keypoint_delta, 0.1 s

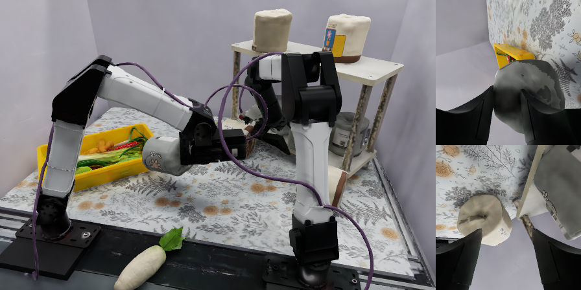R 218 454 772, 40 91 10, 62 -35 70, 74. L -93 447 738, -13 44 89, 3 90 -44, 35. Camera 597, 0 52 86, 100 0 0

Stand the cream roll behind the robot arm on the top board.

R504505492516491476506503477 L500500500499469515501531485
